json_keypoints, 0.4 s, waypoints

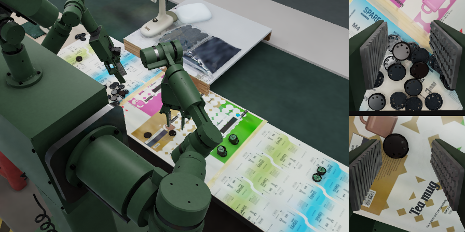R 435 -41 55, 1 0 -100, 42 -91 0, 44. L 453 254 110, 22 -26 -94, -77 -64 0, 37. Camera -212 -578 1022, 52 43 -74, 65 -76 0
{"right": {"points": [433.9, -41.4, 174.5, 421.5, -12.0, 54.5, 448.1, -69.9, 54.5]}, "left": {"points": [427.0, 285.5, 222.4, 431.4, 235.6, 109.7, 475.1, 272.2, 109.6]}}

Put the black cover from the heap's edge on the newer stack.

{"right": {"points": [428.5, -30.2, 159.4, 415.5, -0.2, 39.4, 443.1, -60.0, 39.5]}, "left": {"points": [427.2, 285.6, 222.6, 431.4, 235.3, 109.9, 475.6, 272.4, 109.8]}}
